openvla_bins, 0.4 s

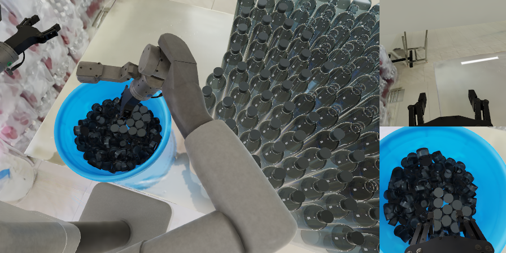R -193 -49 679, -54 28 79, 4 -94 35, 37. L -435 -313 735, 42 -75 51, 90 40 -17, 72. Camera 799, -1 -36 -93

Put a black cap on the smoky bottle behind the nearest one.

114 138 165 127 122 95 127 128 128 128 128 128 128 255
